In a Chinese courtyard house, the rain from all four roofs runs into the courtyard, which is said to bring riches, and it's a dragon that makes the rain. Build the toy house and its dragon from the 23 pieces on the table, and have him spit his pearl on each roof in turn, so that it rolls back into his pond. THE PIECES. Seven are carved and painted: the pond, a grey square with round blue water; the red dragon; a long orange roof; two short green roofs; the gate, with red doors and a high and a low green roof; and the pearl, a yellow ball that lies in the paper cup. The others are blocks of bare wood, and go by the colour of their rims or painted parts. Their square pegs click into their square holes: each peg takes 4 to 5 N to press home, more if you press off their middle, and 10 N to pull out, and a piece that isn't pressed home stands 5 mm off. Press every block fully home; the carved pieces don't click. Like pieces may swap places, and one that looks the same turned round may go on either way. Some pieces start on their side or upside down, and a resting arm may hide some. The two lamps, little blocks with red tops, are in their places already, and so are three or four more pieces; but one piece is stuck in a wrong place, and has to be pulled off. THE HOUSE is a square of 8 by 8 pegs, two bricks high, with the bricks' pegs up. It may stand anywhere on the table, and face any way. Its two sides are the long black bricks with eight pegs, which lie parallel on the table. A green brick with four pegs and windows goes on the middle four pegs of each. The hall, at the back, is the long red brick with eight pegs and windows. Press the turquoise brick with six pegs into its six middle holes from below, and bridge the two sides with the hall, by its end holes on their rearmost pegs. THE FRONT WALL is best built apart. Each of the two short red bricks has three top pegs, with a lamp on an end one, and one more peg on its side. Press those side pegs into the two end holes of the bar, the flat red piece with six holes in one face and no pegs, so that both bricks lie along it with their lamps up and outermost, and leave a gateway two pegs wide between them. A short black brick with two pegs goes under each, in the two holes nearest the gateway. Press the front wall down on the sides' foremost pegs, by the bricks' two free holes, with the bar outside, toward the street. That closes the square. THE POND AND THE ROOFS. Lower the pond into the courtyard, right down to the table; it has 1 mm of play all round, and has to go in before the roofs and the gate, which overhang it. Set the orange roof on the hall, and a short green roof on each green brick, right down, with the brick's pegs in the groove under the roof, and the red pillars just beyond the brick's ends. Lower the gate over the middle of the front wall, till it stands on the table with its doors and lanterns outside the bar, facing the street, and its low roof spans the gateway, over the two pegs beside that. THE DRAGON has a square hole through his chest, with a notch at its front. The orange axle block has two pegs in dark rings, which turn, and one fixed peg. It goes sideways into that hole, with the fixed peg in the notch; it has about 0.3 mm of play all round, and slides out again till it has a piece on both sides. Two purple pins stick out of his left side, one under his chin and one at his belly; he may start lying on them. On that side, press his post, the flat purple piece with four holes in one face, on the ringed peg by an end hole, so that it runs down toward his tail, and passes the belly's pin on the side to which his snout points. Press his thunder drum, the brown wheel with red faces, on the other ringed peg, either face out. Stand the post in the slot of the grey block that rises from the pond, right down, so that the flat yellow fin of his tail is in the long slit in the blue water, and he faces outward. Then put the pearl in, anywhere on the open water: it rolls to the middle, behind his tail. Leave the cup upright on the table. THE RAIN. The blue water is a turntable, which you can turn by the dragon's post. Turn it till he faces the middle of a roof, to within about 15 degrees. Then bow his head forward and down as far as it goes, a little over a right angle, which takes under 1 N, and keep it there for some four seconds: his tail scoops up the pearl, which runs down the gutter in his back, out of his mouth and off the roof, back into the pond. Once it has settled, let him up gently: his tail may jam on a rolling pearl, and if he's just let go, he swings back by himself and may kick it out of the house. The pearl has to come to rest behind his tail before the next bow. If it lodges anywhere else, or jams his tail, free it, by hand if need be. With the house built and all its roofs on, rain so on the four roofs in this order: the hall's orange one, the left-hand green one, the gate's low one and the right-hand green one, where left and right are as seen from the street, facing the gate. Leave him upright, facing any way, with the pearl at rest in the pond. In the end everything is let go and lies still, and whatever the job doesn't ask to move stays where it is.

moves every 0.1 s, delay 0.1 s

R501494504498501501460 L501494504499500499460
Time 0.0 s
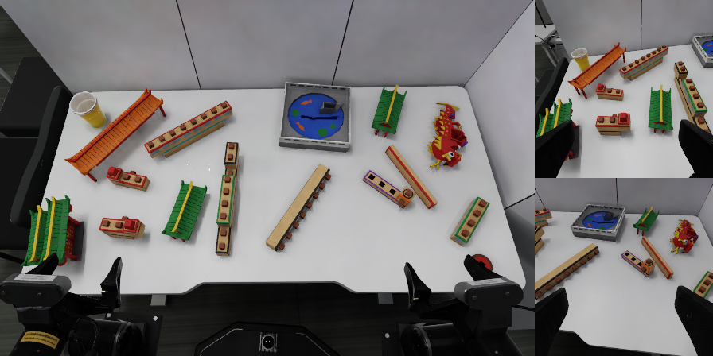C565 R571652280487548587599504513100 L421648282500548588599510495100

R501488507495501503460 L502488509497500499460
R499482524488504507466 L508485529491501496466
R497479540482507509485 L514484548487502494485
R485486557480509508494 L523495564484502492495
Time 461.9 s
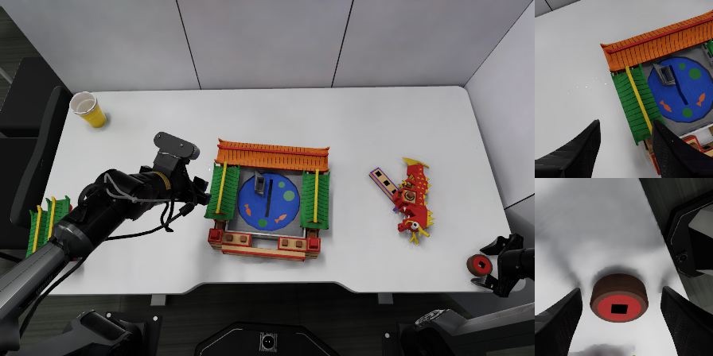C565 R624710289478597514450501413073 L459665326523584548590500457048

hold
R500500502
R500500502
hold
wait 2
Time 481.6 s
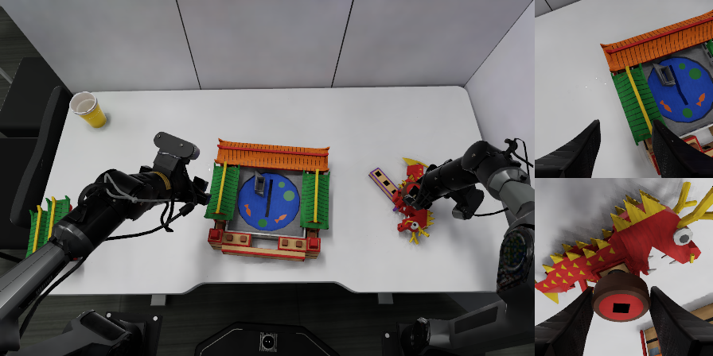C565 R585693329481597515431498427051 L459665326523584548590500457048

hold
R498500499
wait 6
R502497502498504502490
R503494504497508505490
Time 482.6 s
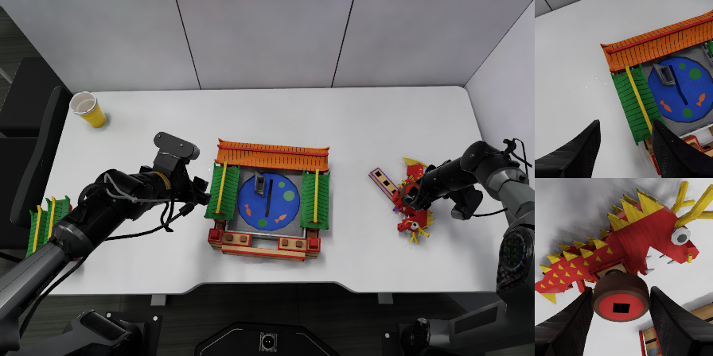C565 R585693329480597515430497429051 L459665326523584548590500457048

R504494506496510507490
R504495505495510508490
R502500502496506506490
R501504500497503504490
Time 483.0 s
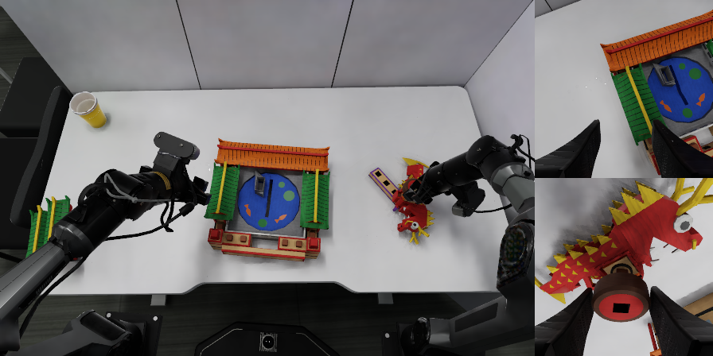C565 R586692331476596515424491435051 L459665326523584548590500457048

R500504499498501502490
R500502500
hold
hold
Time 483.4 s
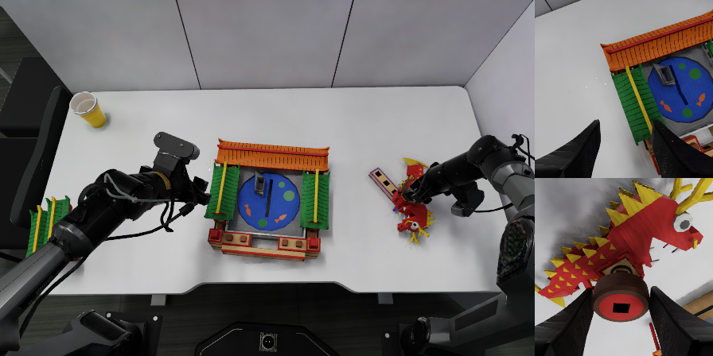C565 R586693331476596514424490436051 L459665326523584548590500457048

R501501499499502502490
R501501499499502502490
hold
hold
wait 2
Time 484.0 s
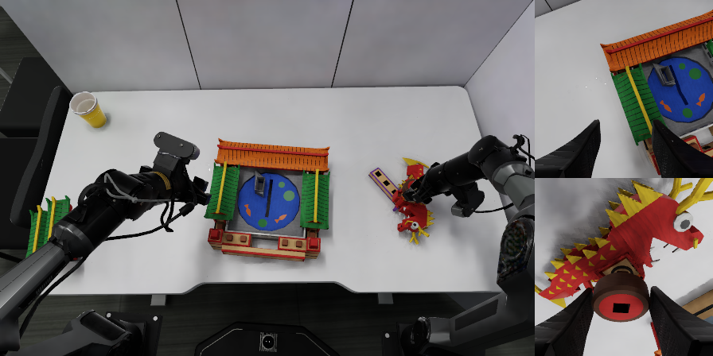C565 R586693331475596514423489437051 L459665326523584548590500457048

hold
hold
hold
hold
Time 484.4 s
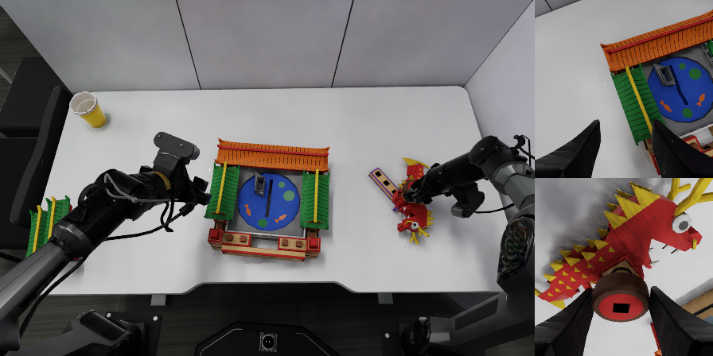C565 R586693331474596513423488437051 L459665326523584548590500457048

hold
hold
R500500500
R500501499
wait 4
R500502499
R500503499
R500504500
R500506500
R500507501
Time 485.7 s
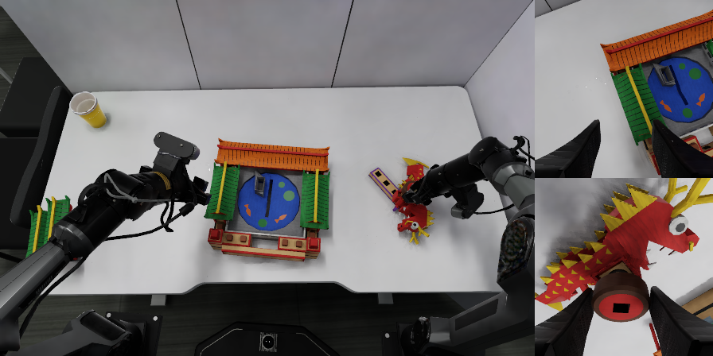C565 R585694330474596512423487437051 L459665326523584548590500457048

R500507501
R501506502
R501506501
R500506500
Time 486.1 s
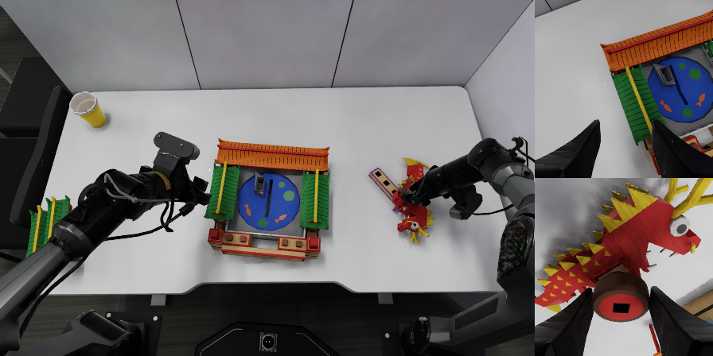C565 R585694330474596513423488437051 L459665326523584548590500457048

R500506499
R500506499
R500506499
R500506499
R500506499
R500506499
R500506498
R501501499
R502496499
R502497499
R502498500
R502498501
R502498501
R502498501
R502498501
R502498501
R502498501
R502498501
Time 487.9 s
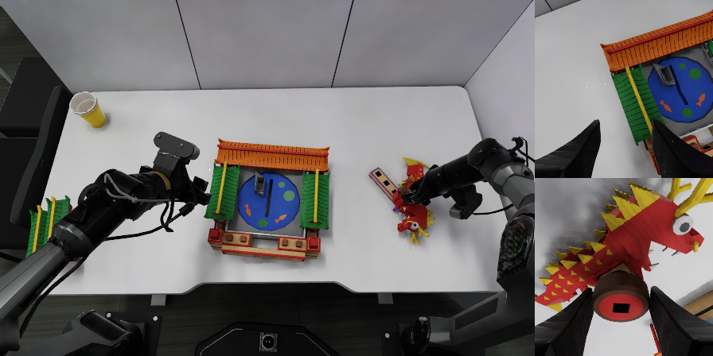C565 R586694330474596514423488437051 L459665326523584548590500457048

R501498500
R500498500
R500498500
R499498500
R499498500
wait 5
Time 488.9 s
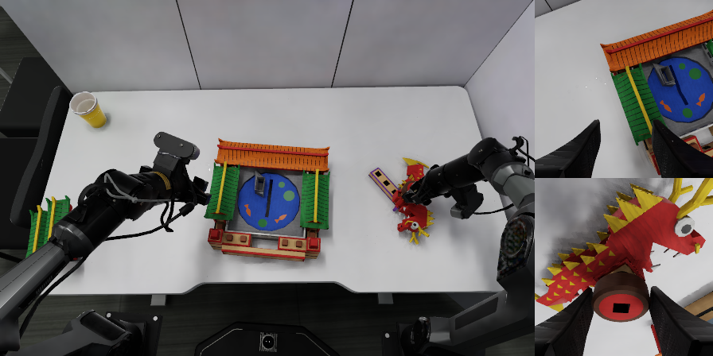C565 R586694330474596513423488437051 L459665326523584548590500457048

hold
R499499501
R498499501
R498499501
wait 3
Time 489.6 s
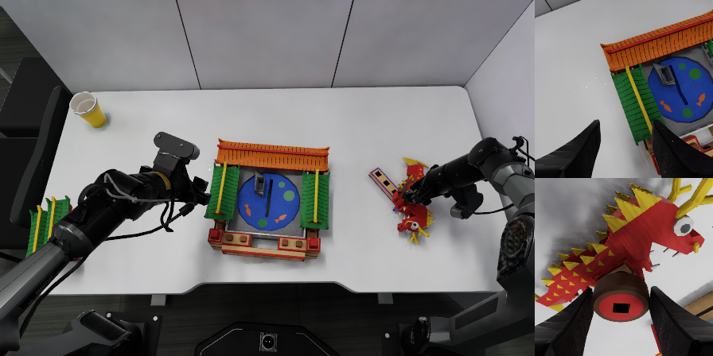C565 R586694330474596513423488437051 L459665326523584548590500457048

R499501501502500499490
R499503501
R499504501
R499505500
R499504500
R499504500
R499503500
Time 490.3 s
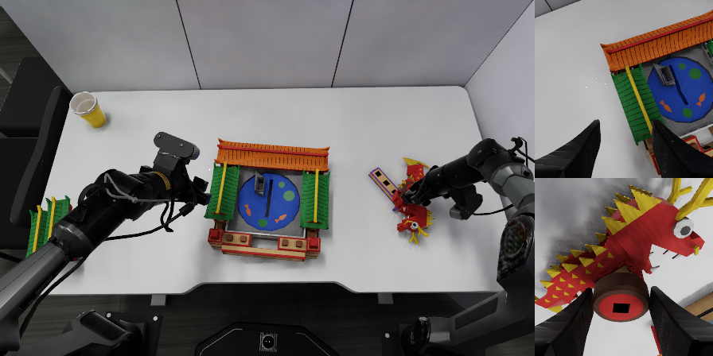C565 R586695330475596513423488438051 L459665326523584548590500457048

R499503500
R499503500
R499503500
R499502500
R499502500
R499502501
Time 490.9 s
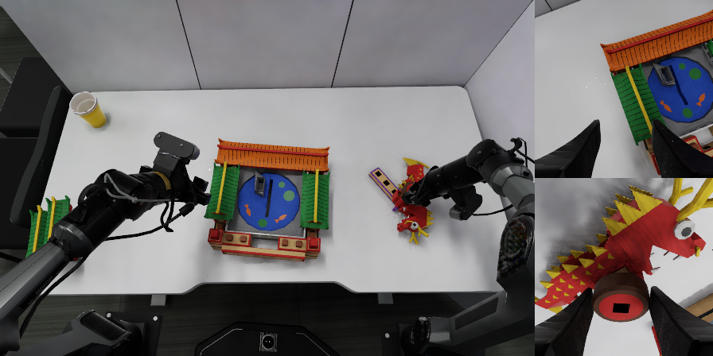C565 R586695330475596514423489438051 L459665326523584548590500457048

R499502501
R499502500
R499502500
hold
R499502500
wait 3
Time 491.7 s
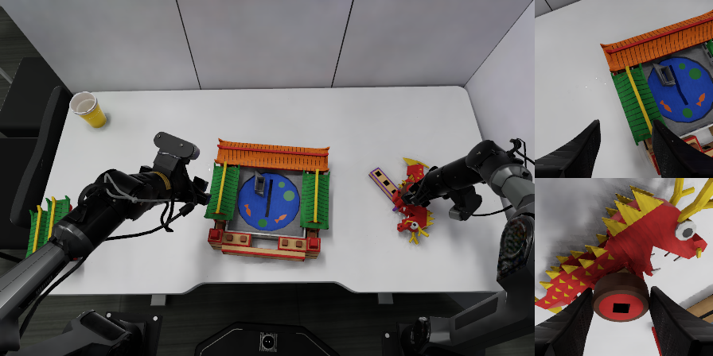C565 R586696330475596514423489437051 L459665326523584548590500457048

hold
hold
R498500500502500498490
R497500499503500496490
R496500498505500494490
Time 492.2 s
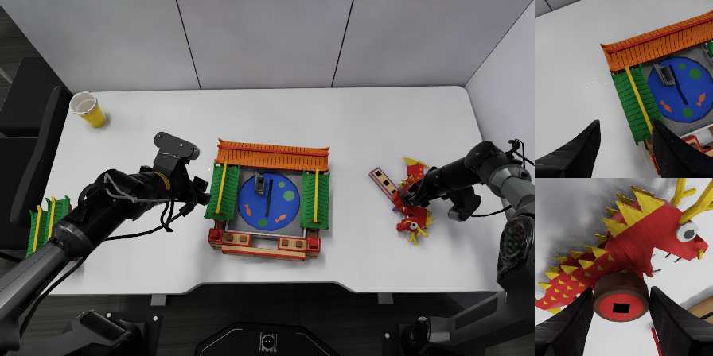C565 R585696330476596515423491437051 L459665326523584548590500457048

R497500498506500492490
R499502499505500494490
R500504499503500496490
R500510493498500498490
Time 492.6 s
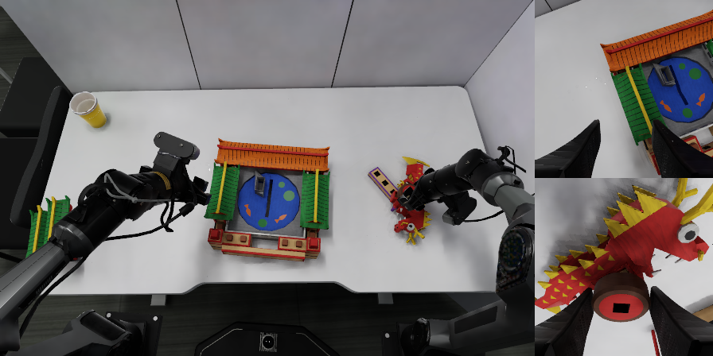C565 R584696329482596521423499437051 L459665326523584548590500457048

R499516487494499500490
R498520481491498500490
R497525475488498501490
R497521477489498501490
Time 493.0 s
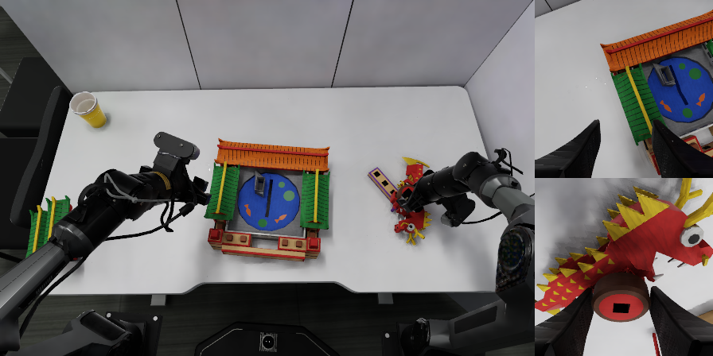C565 R584697329483596521423500437051 L459665326523584548590500457048

R497520478489498501490
R497520480490498501490
R497520479490498501490
R498520479490498501490
R498520479490499501490
R497519479490499501490
R497519479490499501490
R499510490495499500490
R500500500500500500490
R500492499
R499483497
R500470500504492494490
R501457505510485488490
R501455511518475480490
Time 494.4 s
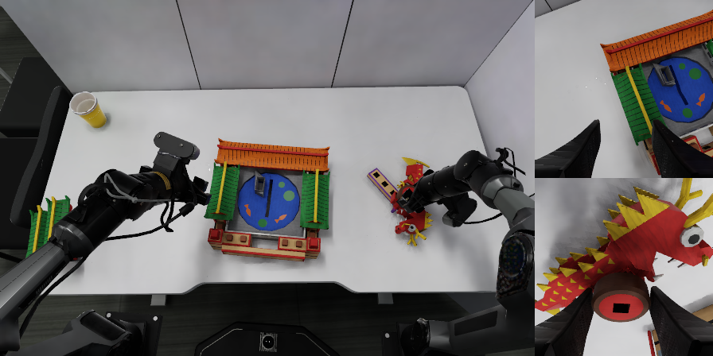C565 R583692328485596522427504432051 L459665326523584548590500457048

R500459514522469475490
R496465515524464472490
R493468518526463472490
R487468520528462472490
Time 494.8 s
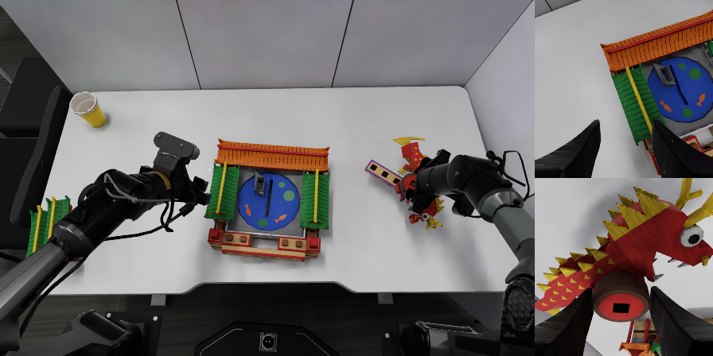C565 R580681332500590543468541414051 L459665326523584548590500457048

R482466520529461473490
R477463522530461474490
R473459523531461474490
R468454525532462475490
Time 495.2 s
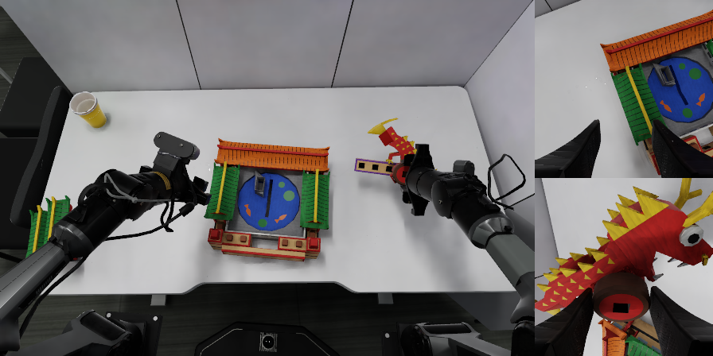C565 R574674336499577563512563423051 L459665326523584548590500457048

R465450525534462475490
R460447525535462476490
R456444523536462476490
R451443520537462477490
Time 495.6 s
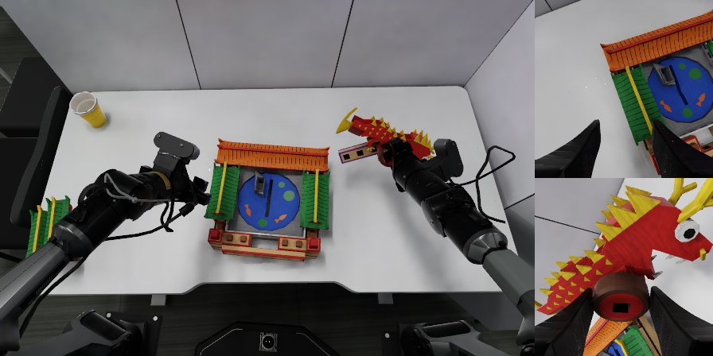C565 R562663343486556582556573460051 L459665326523584548590500457048

R448442517537462477490
R445444513537462478490
R443446511537462479490
R442450507537461480490
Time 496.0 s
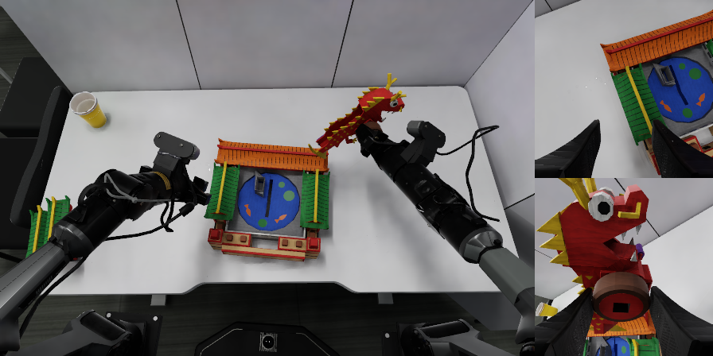C565 R544648348457530585580557520051 L459665326523584548590500457048

R443453504536460481490
R447464498535459481490
R452473494533459481490
R459491487531458482490
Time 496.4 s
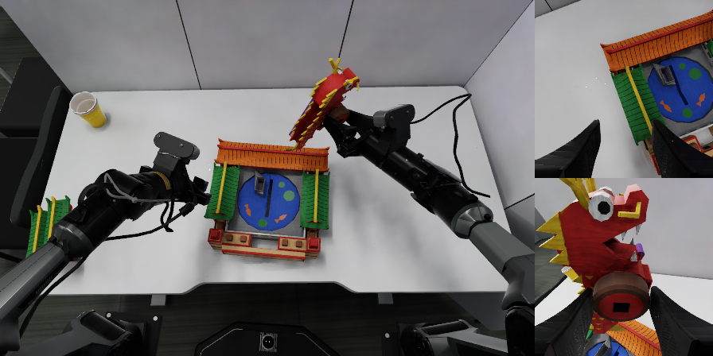C565 R527640348426517566568525569051 L459665326523584548590500457048

R465505481529457483490
R475529474525456485490
R483547470522456487490
R492553473515466492490
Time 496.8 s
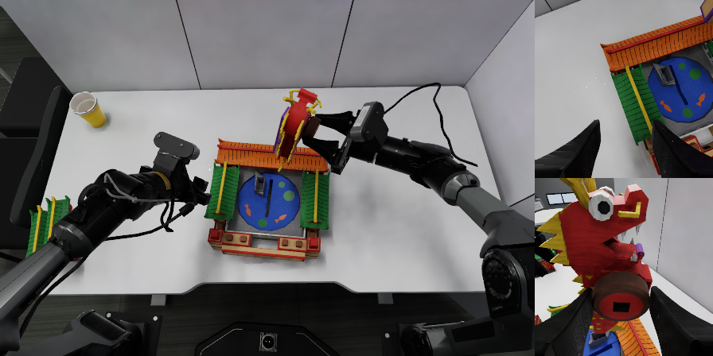C565 R519650342407519533533499594051 L459665326523584548590500457048

R498551479511476496490
R498532489507488499490
R496517495505494501490
R490502499502497502490
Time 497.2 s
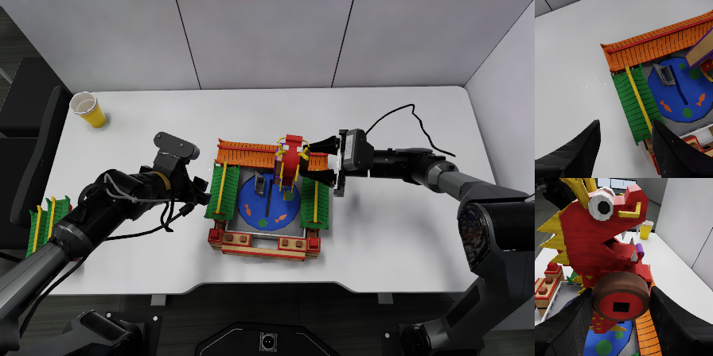C565 R517666337404523516514490599051 L459665326523584548590500457048

R485494501501499503490
R480489502501499503490
R479488505501500503490
R482489507
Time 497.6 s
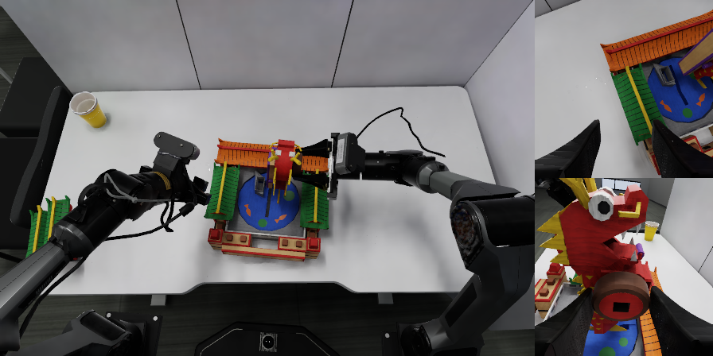C565 R512665336403522513511489599051 L459665326523584548590500457048

R484490508
R490491507
R495492507
R499493506
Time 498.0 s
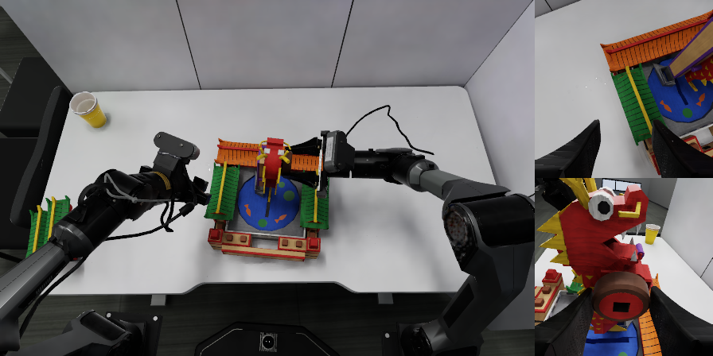C565 R508665336403521513511489599051 L459665326523584548590500457048

R500493506
R500493505
R500493506
R500493505
R500493505
R500493506
R500493506
R500493505
R500493505
R500492505
R500492505
R500493505
R500493505
R500492505
R500493505
R500493505
R500493505
R500493505
R500492506
R500493505
R500495503
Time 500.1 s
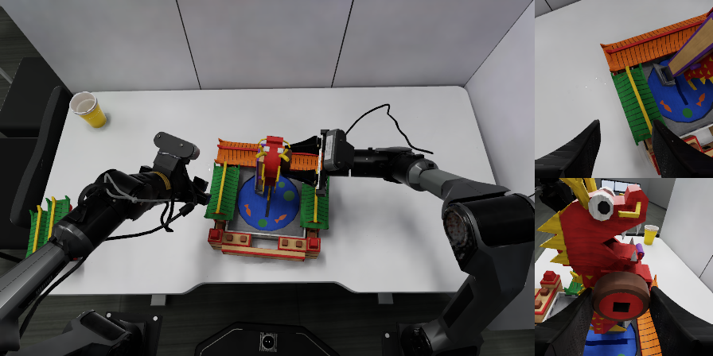C565 R508664337403521514512489599051 L459665326523584548590500457048

R500497502
R500497502
R501501502
R502505502499500502490
R502508502
R502509501
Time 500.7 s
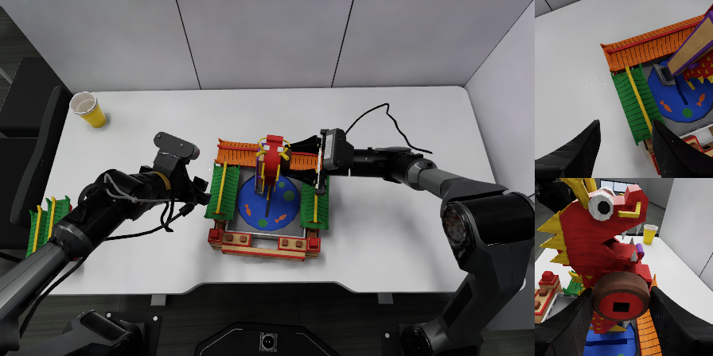C565 R508666338403521514513491599051 L459665326523584548590500457048

R501507499
R501507498
R501507498
R501506498
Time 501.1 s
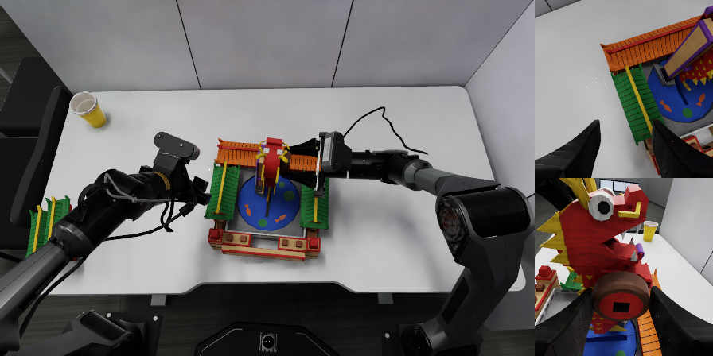C565 R508669338403521514513491599051 L459665326523584548590500457048

R501502498
R501499497
R501497497
R501497497
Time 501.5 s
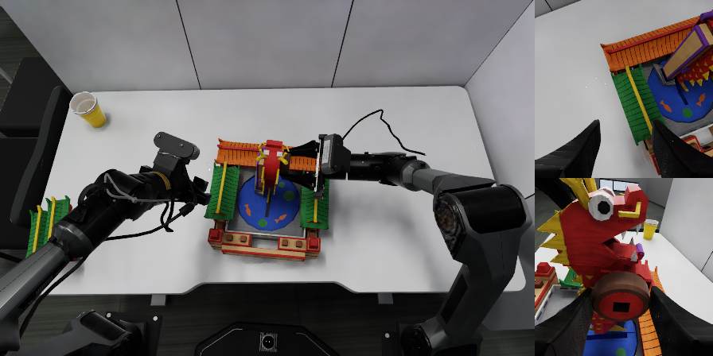C565 R508671338403521514513491599051 L459665326523584548590500457048

R501497497
R501497497
R501498498
hold
hold
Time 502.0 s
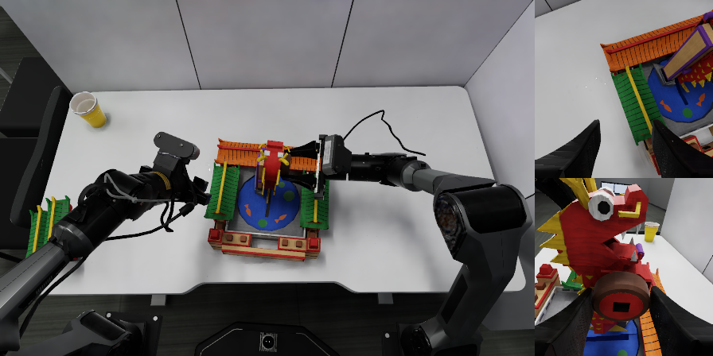C565 R508670338403519514512491599051 L459665326523584548590500457048

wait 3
R501501500
R502502500
R502503500500500501490
R502504500
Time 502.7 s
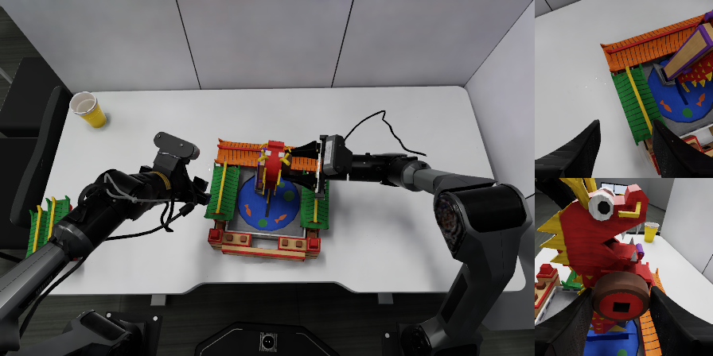C565 R508671338403519514512491599051 L459665326523584548590500457048

R501504500
R500504500
R500504500
R500504499
